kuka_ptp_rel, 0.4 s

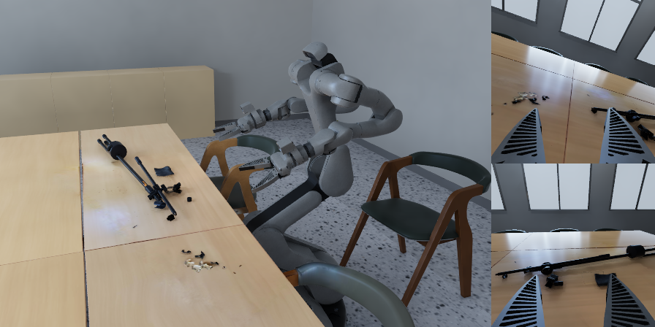R joints -142 4 8 -167 4 -23 7, 228 -254 233, 95 1 -32, 2 -100 2, 119. L joints 142 -18 -9 -167 -17 30 -11, 213 263 207, 93 1 -37, 14 -94 31, 119. Base. Camera 594 1756 831, -23 -91 -34, -97 24 0

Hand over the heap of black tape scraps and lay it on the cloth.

SET_base({forward 19.4, left 3.6, turn_left -0.66})
